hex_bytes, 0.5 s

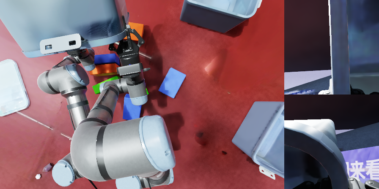R -94 435 230, -16 -44 88, 98 0 18, 15. L -455 681 377, -12 -70 70, 99 0 17, 17. Camera 1190, -6 100 -4, 100 6 0

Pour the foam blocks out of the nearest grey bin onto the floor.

7E370487384C733823FF781E6C571F831736827FFE
